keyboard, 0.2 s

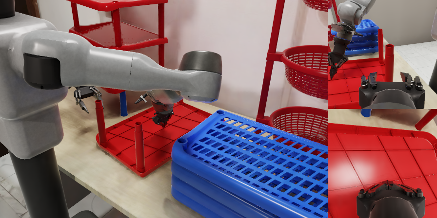R -3 683 1080, 2 86 51, 76 -34 55, 0. L -278 558 1020, 53 40 -75, -82 1 -58, 65. Camera 713, 0 48 88, 100 0 0

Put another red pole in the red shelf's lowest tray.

L> d13 f4 s18
